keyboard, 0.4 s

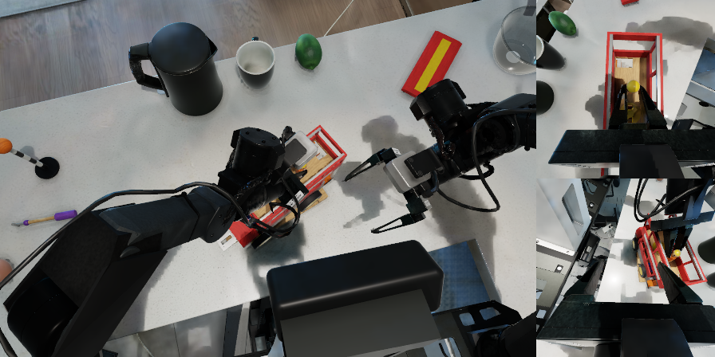R 158 570 118, -74 58 -34, -42 0 91, 87. L 58 633 193, 56 69 46, 64 -1 -77, 18. Camera 816, 0 96 27, 100 0 0

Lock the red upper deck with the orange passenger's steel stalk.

R> d16 f17 w23 e12 j1 L> d1 f12 s2 x18
